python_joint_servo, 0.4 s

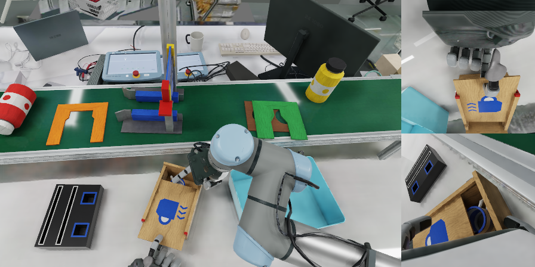R joints 35 -51 104 -96 -265 -192, 503 9 122, 1 78 -63, 62 -50 -61, 100, tips -28 59 215, -29 181 214, -33 93 138, -54 91 136, -77 93 132. L joints 12 -99 -117 -117 311 73, 317 83 72, 96 -28 8, 8 -4 -100, 3, tips 4 119 189, 7 138 192, 21 107 130, 41 110 127, 63 116 119. Camera 182 11 825, 56 -6 -83, -4 -100 5
right.servo_j([0.608, -0.894, 1.815, -1.677, -4.629, -3.356])
right.gripper.move(0.100)
right.move_thumb(-0.028, 0.059, 0.215)
right.move_index(-0.029, 0.181, 0.214)
right.move_middle(-0.033, 0.093, 0.138)
right.move_ring(-0.054, 0.091, 0.136)
right.move_little(-0.077, 0.093, 0.132)
left.servo_j([0.217, -1.722, -2.050, -2.037, 5.420, 1.275])
left.gripper.move(0.003)
left.move_thumb(0.004, 0.119, 0.189)
left.move_index(0.007, 0.138, 0.192)
left.move_middle(0.021, 0.107, 0.130)
left.move_ring(0.041, 0.110, 0.127)
left.move_little(0.063, 0.116, 0.119)

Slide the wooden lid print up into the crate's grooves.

right.gripper.move(0.106)
right.move_thumb(-0.028, 0.060, 0.215)
left.servo_j([0.206, -1.730, -2.044, -2.040, 5.411, 1.283])
left.gripper.move(0.000)
left.move_index(0.007, 0.137, 0.191)
